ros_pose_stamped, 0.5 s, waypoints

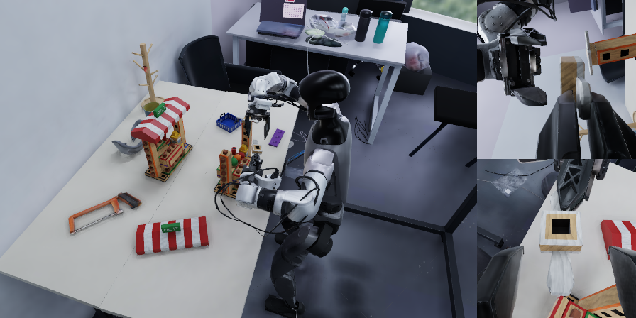R 213 63 282, -22 82 -53, 91 36 18, 49. L 195 129 248, 11 -99 0, 19 2 -98, 5. Camera 13 864 972, 23 -68 -70, -95 -31 0
right_pose: {position: {x: 0.2128, y: 0.0630, z: 0.2819}, orientation: {x: -0.456, y: -0.748, z: -0.334, w: 0.349}}
right_gripper: {position: 0.0492}
left_pose: {position: {x: 0.1951, y: 0.1287, z: 0.2480}, orientation: {x: 0.030, y: 0.707, z: -0.699, w: 0.107}}
left_gripper: {position: 0.0047}

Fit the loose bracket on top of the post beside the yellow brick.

right_pose: {position: {x: 0.3127, y: 0.0362, z: 0.2799}, orientation: {x: -0.685, y: -0.590, z: -0.249, w: 0.347}}
right_gripper: {position: 0.0497}
left_pose: {position: {x: 0.1951, y: 0.1286, z: 0.2482}, orientation: {x: 0.030, y: 0.706, z: -0.699, w: 0.107}}
left_gripper: {position: 0.0000}
